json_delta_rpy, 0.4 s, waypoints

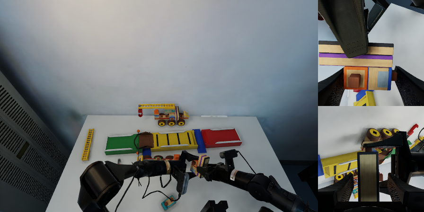R 183 -101 188, 52 60 -60, -39 80 46, 54. L 205 -73 153, 18 -93 -32, -59 16 -79, 74. Camera -112 80 872, 70 2 -72, 1 -100 -1

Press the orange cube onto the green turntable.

{"right": {"position": {"x": -7.1, "y": -12.1, "z": 10.8}, "rotation": {"roll": -0.4, "pitch": -1.0, "yaw": -0.1}}, "left": {"position": {"x": 1.0, "y": 1.7, "z": 1.8}, "rotation": {"roll": -0.3, "pitch": 0.4, "yaw": 0.5}, "grip": 0.34}}
